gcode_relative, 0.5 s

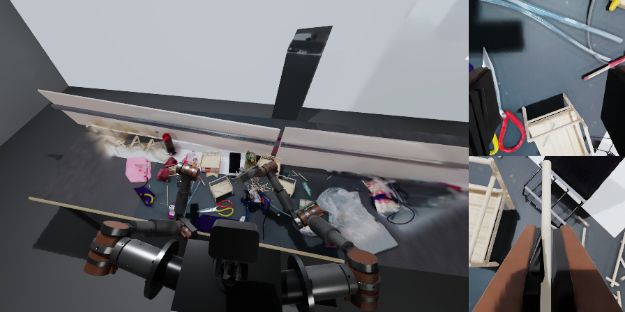R 586 -4 173, 42 36 -83, 68 -73 3, 4. L 434 299 222, 20 6 -98, 94 27 21, 46. Camera -130 -2 1259, 63 4 -78, 11 -99 3

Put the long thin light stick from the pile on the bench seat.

T1 G91 G1 X-16.3 Y46.4 Z-15.8 A-1.5 B0.0 C12.4 S0.0
T2 G91 G1 X0.0 Y0.0 Z0.0 A0.0 B0.0 C0.0 S46.0
